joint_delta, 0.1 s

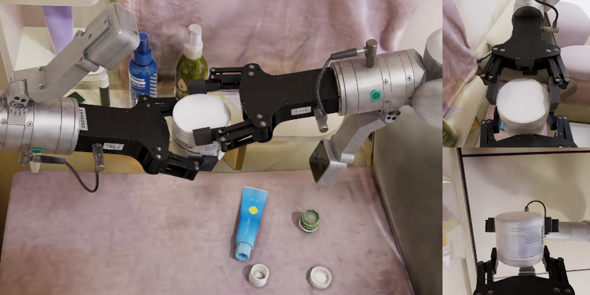R joints 86 30 -101 -86 -99 4 -34, 419 156 341, -5 98 -20, -100 -6 0, 61. L joints -63 72 77 -94 -65 -2 -57, 417 165 297, 19 -92 -34, -98 -20 0, 62. Camera -5 206 809, 62 -10 -78, -5 -99 9

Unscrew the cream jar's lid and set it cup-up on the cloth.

R506450502592497512370459 L482457497569511478395459
